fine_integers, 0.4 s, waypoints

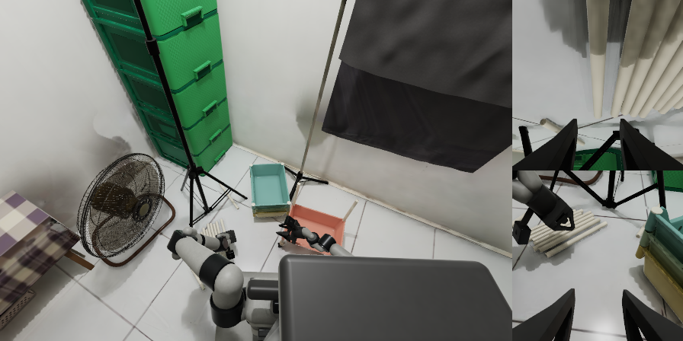R 379 -37 243, 30 83 -47, 94 -34 0, 39. L 393 256 86, 46 18 -87, -35 94 0, 35. Camera -116 65 1346, 62 2 -78, 4 -100 0
37875,-3669,24321,-18649,-13056,-11273,3918,39308,25636,8568,-4694,25918,1287,3478

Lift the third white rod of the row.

37883,-3658,24353,-18648,-13053,-11272,4002,43026,26606,1572,-4695,25907,1328,3403
